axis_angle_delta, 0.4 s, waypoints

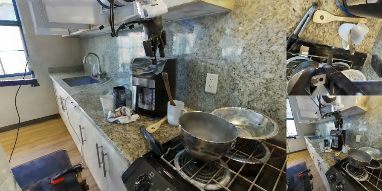R 582 41 372, 33 9 -94, 90 29 34, 69. Camera 138 -416 427, 58 75 -32, 78 -62 -1

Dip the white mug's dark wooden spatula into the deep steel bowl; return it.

position: 2.6 0.2 0.0; rotation: 0.17 -0.20 -0.96 8.0; gripper: 6.0
